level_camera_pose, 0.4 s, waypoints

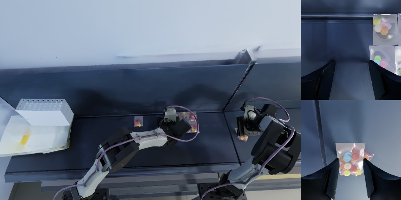R 498 891 394, -2 91 42, 100 -2 7, 46. L 85 895 431, -5 60 80, 100 1 6, 65. Camera 914, -1 82 57, 100 1 0
R625723348498591542600498507046 L521724358495560580600501506065

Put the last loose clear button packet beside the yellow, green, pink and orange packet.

R619712347498591542600499507034 L522721358497561579600499505053
